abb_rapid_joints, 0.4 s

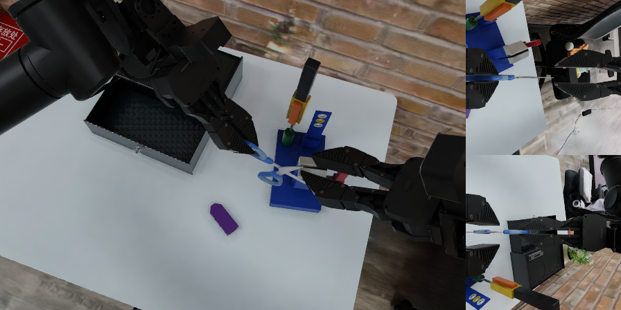R joints -36 -51 20 -137 -57 66 34, 393 -24 251, 17 80 -58, 98 -21 1, 26. L joints -54 53 -45 -108 27 35 -79, 412 88 207, -15 -72 -68, -98 20 1, 7. Camera 174 15 771, 35 14 -93, 38 -93 0
T_ROB_R: MoveAbsJ [-35.6,-50.6,20.5,-136.6,-57.0,65.8,33.7], vmax, fine, tool0;
T_ROB_R: g_MoveTo 25.9;
T_ROB_L: MoveAbsJ [-53.9,52.7,-44.8,-108.4,26.6,35.4,-79.0], vmax, fine, tool0;
T_ROB_L: g_MoveTo 7.0;

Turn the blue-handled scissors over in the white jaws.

T_ROB_R: MoveAbsJ [-36.4,-46.4,26.0,-135.2,-53.8,65.9,31.4], vmax, fine, tool0;
T_ROB_R: g_MoveTo 0.0;
T_ROB_L: g_MoveTo 0.0;
